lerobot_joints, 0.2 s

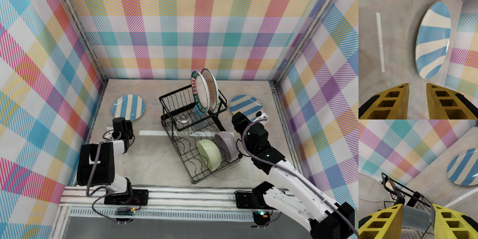R joints 31 50 35 -4 26 53, 310 -206 256, 96 6 -29, -16 -73 -67, 34. L joints 7 86 25 23 -1 -90, 364 351 61, 78 11 -61, 60 9 79, 20. Camera -148 49 962, 53 2 -85, 3 -100 -1
{"right_j1.pos": 31.3, "right_j2.pos": 49.7, "right_j3.pos": 35.4, "right_j4.pos": -3.8, "right_j5.pos": 26.2, "right_j6.pos": 52.7, "right_grip.pos": 36, "left_j1.pos": 6.6, "left_j2.pos": 85.8, "left_j3.pos": 25.4, "left_j4.pos": 23.4, "left_j5.pos": -1.0, "left_j6.pos": -90.3, "left_grip.pos": 22}

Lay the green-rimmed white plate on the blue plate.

{"right_j1.pos": 50.9, "right_j2.pos": 54.4, "right_j3.pos": 42.6, "right_j4.pos": -18.0, "right_j5.pos": 47.9, "right_j6.pos": 40.1, "right_grip.pos": 37, "left_j1.pos": 6.6, "left_j2.pos": 85.8, "left_j3.pos": 25.4, "left_j4.pos": 23.4, "left_j5.pos": -1.0, "left_j6.pos": -90.3, "left_grip.pos": 22}
